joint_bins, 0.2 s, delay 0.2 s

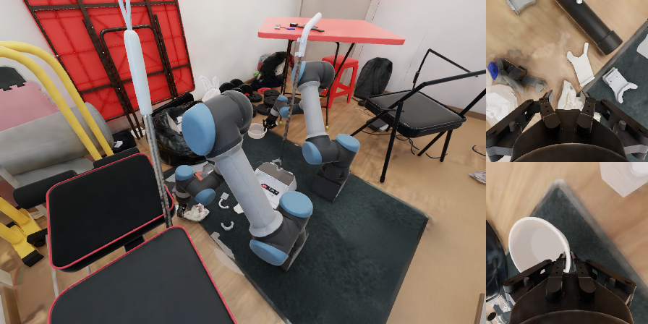R joints -219 -41 96 -148 -69 7, 648 -485 50, 26 26 -93, -66 -66 -36, 9. L joints -176 -55 128 -172 -83 -33, 486 451 70, 16 13 -98, 61 -79 0, 60. Camera -135 694 943, 49 -56 -67, -75 -66 1

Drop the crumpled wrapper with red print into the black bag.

128 128 128 128 128 128 0 128 134 127 123 128 129 180
